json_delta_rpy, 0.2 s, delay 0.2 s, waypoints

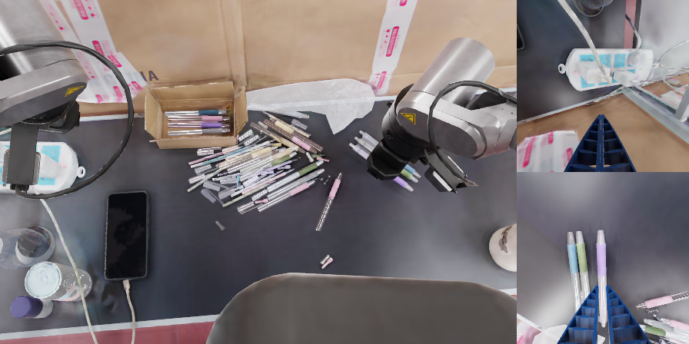R 403 -188 30, 0 0 -100, -79 61 0, 9. L 395 387 162, 4 44 -90, -10 89 44, 0. Camera 131 22 797, 30 1 -95, 4 -100 0

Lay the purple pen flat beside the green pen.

{"right": {"position": {"x": -0.3, "y": -1.9, "z": -11.5}, "rotation": {"roll": 0.0, "pitch": 0.2, "yaw": -0.2}, "grip": 0.00}, "left": {"position": {"x": 0.6, "y": -0.8, "z": -0.1}, "rotation": {"roll": 0.0, "pitch": -0.5, "yaw": 0.2}}}
